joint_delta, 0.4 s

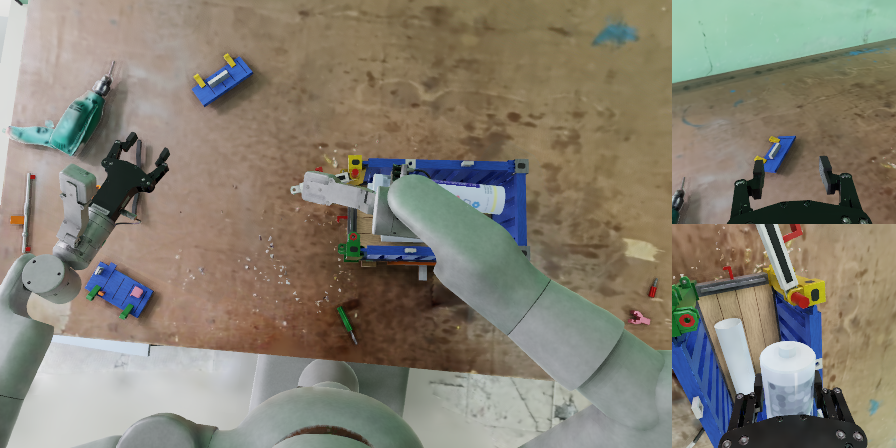R joints 136 18 -121 -96 64 54 49, 438 -38 270, 28 2 -96, 96 5 28, 46. L joints -83 111 97 -121 -83 2 -7, 442 386 262, 92 -27 -26, -28 -96 0, 55. Camera 265 32 1150, 12 2 -99, 16 -99 0

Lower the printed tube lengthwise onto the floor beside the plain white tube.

R506481487484492495503454 L500500500500500500500501
